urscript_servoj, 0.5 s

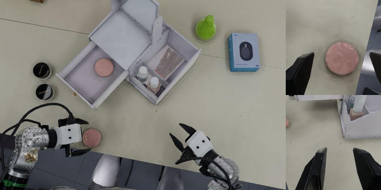R joints -3 -16 -4 -47 -6 56 69, 232 -59 107, 45 78 -43, 86 -51 -1, 35. L joints 34 54 28 -33 -17 19 -69, 149 190 52, 29 -64 -71, -91 -41 -1, 74. Camera 141 14 853, 21 6 -98, 28 -96 0
servoj([-0.0561, -0.2740, -0.0696, -0.8285, -0.1109, 0.9841, 1.2047]) # right
rq_move(144) # right
servoj([0.6012, 0.9459, 0.4928, -0.5697, -0.2953, 0.3264, -1.2080]) # left
rq_move(19) # left

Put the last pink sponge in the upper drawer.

rq_move(140) # right
servoj([0.5034, 0.9300, 0.2770, -0.4087, -0.1800, 0.1668, -1.1764]) # left
rq_move(15) # left
